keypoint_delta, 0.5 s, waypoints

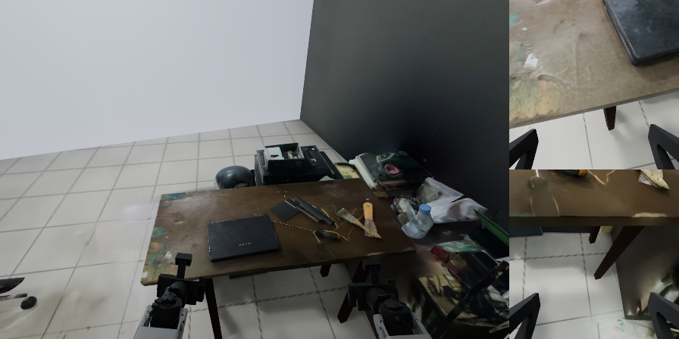R 350 755 431, 9 63 77, 99 -14 -1, 89. L -214 746 444, -5 62 78, 99 12 -4, 89. Base. Head 0 36. Camera 822, 0 58 81, 100 0 0

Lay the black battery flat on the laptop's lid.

R500500500504500500496501500 L500500500500500500500500500 B522489505
